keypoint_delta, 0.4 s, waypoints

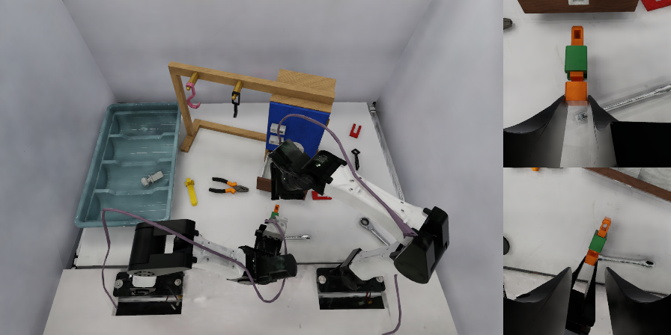R 91 756 377, -22 90 39, 98 20 9, 37. L 73 883 313, 24 34 91, 96 2 -26, 23. Camera 942, 1 85 53, 100 -1 0

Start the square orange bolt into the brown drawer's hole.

R590530537451485452430480523 L501498501479499506522501494
